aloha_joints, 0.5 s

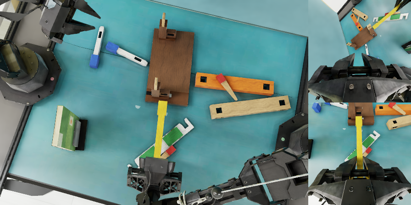R joints 36 44 -19 -37 88 125, -166 -17 53, 68 10 -73, 15 -99 1, 19. L joints 42 -45 41 -26 55 80, 116 223 289, 15 -70 -70, -82 30 -48, 24. Camera -206 -21 979, 23 6 -97, 26 -97 0
[0.741, -0.793, 0.717, -0.456, 0.968, 1.399, 0.37, 0.624, 0.761, -0.329, -0.641, 1.541, 2.174, 0.29]

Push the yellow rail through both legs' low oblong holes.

[0.752, -0.765, 0.716, -0.465, 0.977, 1.408, 0.39, 0.613, 0.742, -0.309, -0.646, 1.530, 2.175, 0.00]
